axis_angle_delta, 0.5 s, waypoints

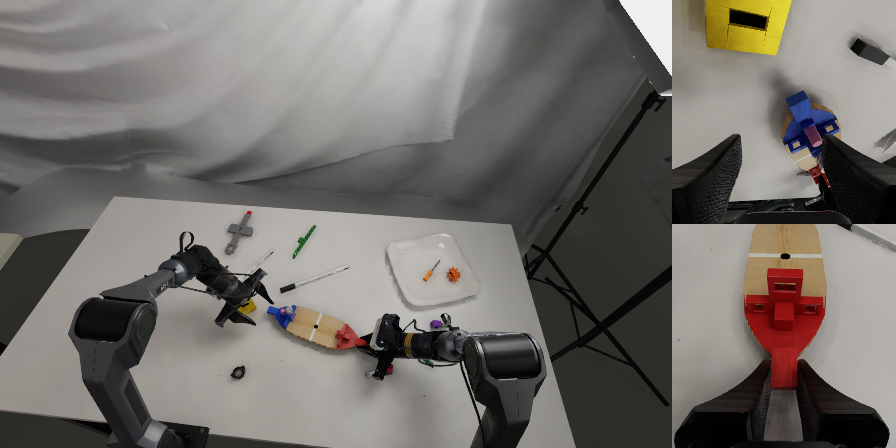R 277 -103 28, 20 74 -64, 97 -26 0, 18. L 322 170 71, -6 -56 -82, 77 -55 32, 61. Camera -70 -37 919, 64 3 -77, 9 -100 3

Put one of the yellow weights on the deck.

right position: 0.0 0.0 0.0; rotation: 0.21 0.67 -0.71 0.1; gripper: 0.4
left position: 0.7 1.5 -0.2; rotation: 0.22 -0.60 -0.77 24.9
